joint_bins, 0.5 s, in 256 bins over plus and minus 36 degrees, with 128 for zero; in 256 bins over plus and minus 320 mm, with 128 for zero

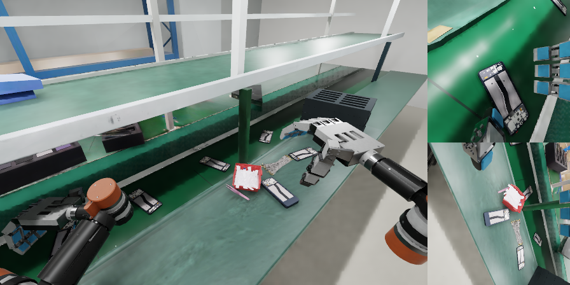R joints 160 -58 11 107 -19 -52 -92, 599 -256 272, 15 15 -98, -96 24 -12, 141, tips -101 -33 150, -163 -199 128, -135 -219 125, -105 -237 123. L joints -122 -97 -74 70 87 -105 112, 545 529 45, -13 5 -99, -45 89 11, 80, tips -102 53 142, -120 148 144, -93 166 142, -62 177 139. Torso joints 450. Base. Camera 122 0 649, 85 2 -52, 1 -100 -2

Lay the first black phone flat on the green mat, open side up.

128 128 128 128 128 128 128 254 128 128 128 128 128 128 128 128 128 128 128 128 119 131 135 106 116 118 111 163 128 127 128 126 131 128 126 131 128 126 131 128 128 128 128 128
